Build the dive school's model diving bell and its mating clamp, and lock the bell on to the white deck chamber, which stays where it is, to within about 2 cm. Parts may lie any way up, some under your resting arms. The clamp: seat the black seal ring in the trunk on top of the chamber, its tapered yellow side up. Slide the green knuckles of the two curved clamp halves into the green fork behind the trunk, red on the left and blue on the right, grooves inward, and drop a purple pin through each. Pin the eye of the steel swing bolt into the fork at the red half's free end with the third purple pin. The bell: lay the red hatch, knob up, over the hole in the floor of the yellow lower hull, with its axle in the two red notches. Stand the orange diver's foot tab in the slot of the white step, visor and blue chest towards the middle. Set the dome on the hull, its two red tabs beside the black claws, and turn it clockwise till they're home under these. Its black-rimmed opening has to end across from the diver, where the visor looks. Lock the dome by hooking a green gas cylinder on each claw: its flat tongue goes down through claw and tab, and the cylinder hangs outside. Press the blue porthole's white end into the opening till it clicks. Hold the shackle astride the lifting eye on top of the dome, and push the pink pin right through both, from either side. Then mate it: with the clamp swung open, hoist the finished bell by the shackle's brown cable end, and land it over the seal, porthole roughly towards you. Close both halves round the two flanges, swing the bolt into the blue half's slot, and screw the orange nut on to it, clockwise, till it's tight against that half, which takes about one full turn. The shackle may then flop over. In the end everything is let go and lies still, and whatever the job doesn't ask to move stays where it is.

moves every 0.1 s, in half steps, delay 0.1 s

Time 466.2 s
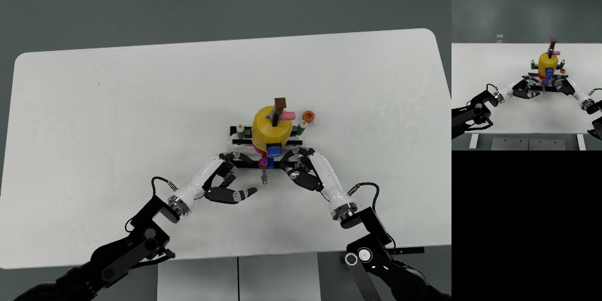C573 R529712308405503532532510594000e607681218 L512710301599492508493515599058e416686231

R527494492 L482498507492500500500
R531496492500500498500 L477498509490500501500
R531496492500500496500 L480496507492500500500
R529496492 L479496509494500500500
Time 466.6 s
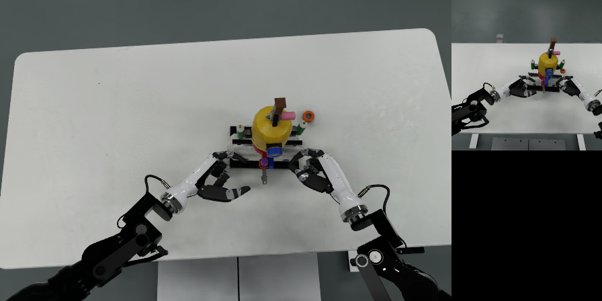C573 R534711307405503532532509594000e610679216 L509711302599492508494521598058e414684231

R527494492500498498500 L482496507492500500500
R527492492498498496500 L488496505492500500500
R528488494498498494500 L494496504490500499500
R528486496498498492500 L496496504490500499500
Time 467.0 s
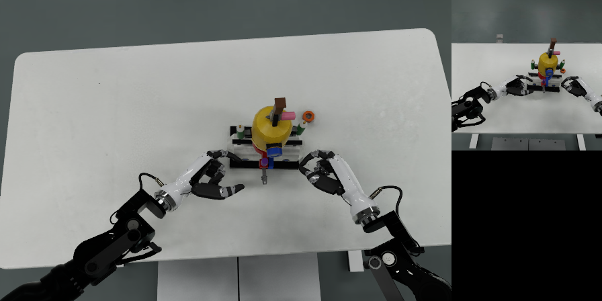C573 R540709306405505531531509595000e614674214 L506711302599493509494528596057e412683231

R528486496498498492500 L496494504490500499500
R526486496498498494500 L498496502490500499500
R528488496498498494500 L498496502492500498500
R528486496498498492500 L498496502490500497500
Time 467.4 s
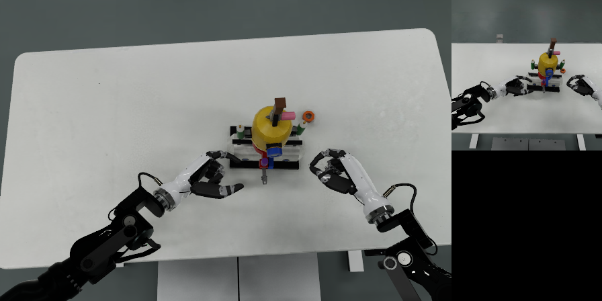C573 R545706305405510529530509595000e618669213 L506710302599492509494535593057e411682232

R520490497 L496496504492500500500
R518490497500498494500 L498494504494500500500
R522488495498498494500 L498496502492500500500
R526484496498498494500 L500496502492500500500
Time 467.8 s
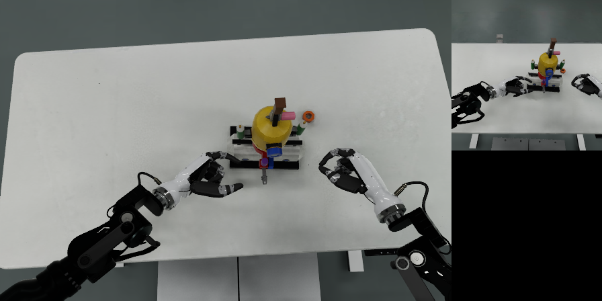C573 R549704304405513528529508595000e620665212 L506711302599492509494541591057e411682232

R526486496498498494500 L498496502492500500500
R526486496498498492500 L498496502490500497500
R526484496498498492500 L498496502490500497500
R526484496498498492500 L500496504490500499500
